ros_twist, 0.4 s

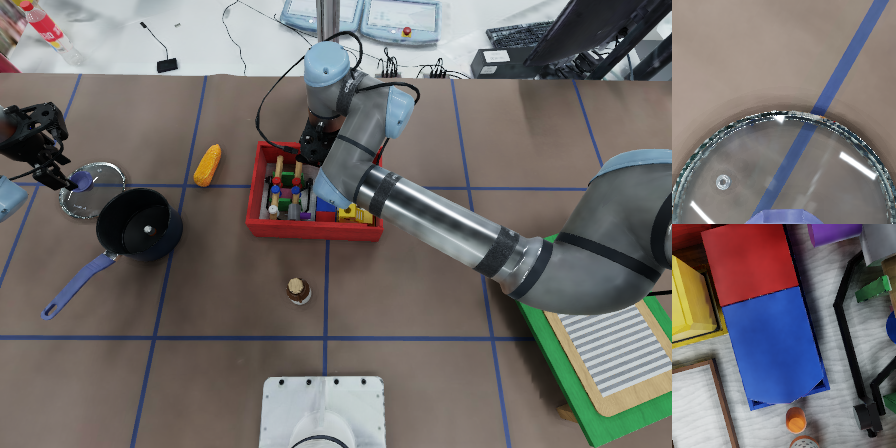R 619 -10 92, 0 0 -100, 31 95 0, 28. L 580 622 103, 0 0 -100, -87 -49 0, 76. Camera 188 -20 788, 36 -1 -93, 0 -100 1

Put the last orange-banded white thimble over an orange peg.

right_twist: {linear: {x: 0.000, y: 0.000, z: 0.000}, angular: {x: 0.00, y: 0.00, z: 0.00}}
right_gripper: {position: 0.028}
left_twist: {linear: {x: -0.018, y: -0.024, z: 0.024}, angular: {x: 0.00, y: 0.00, z: 0.00}}
left_gripper: {position: 0.076}
